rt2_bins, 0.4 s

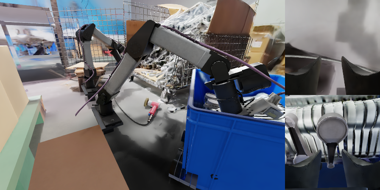R 303 -634 139, 27 -36 -89, -80 -60 0, 41. L 316 338 178, 48 0 -88, 0 -100 0, 41. Camera -128 -780 438, 47 79 -39, 86 -51 0

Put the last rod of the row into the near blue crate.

0 126 131 185 117 120 128 133 128 128 128 128 128 128 132
